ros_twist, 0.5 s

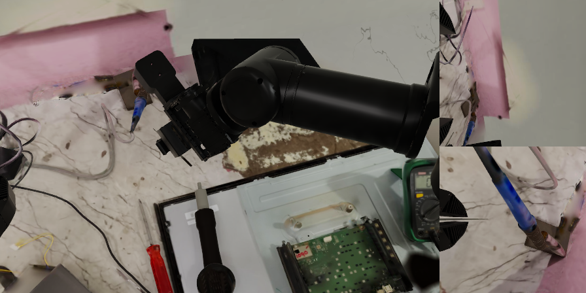R 584 72 51, 43 26 -87, 50 -86 -1, 5. L 479 333 235, 94 -25 -25, -26 -96 -1, 94. Camera 158 71 729, 50 -11 -86, -22 -98 0

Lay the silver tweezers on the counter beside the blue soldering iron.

right_twist: {linear: {x: 0.003, y: 0.001, z: -0.031}, angular: {x: 0.00, y: 0.00, z: 0.00}}
right_gripper: {position: 0.000}
left_twist: {linear: {x: 0.000, y: 0.000, z: 0.000}, angular: {x: 0.00, y: 0.00, z: 0.00}}
left_gripper: {position: 0.094}
